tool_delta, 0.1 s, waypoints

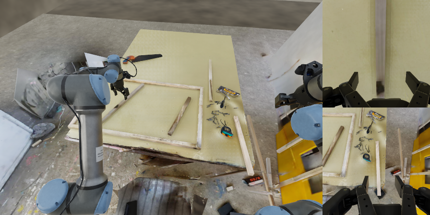R 488 509 493, 4 89 46, 99 2 -12, 53. L -292 900 958, 0 100 -6, 86 -3 -51, 87. Camera 935, 0 72 69, 100 0 0

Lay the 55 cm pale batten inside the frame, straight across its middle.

R500500499500501500499 L500500518500501499464
